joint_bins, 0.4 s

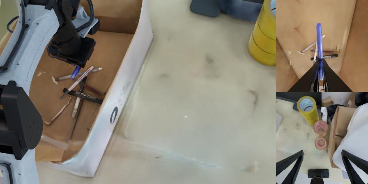R joints -13 76 99 -84 -7 -11, 274 -352 310, 50 1 -87, 0 -100 -1, 98. L joints -7 125 116 -80 0 12, 424 256 109, 2 -1 -100, -32 -95 0, 10. Camera 0 -1 855, 41 12 -90, 5 -99 -11

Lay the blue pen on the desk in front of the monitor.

128 128 128 128 128 128 255 121 105 143 116 127 118 0
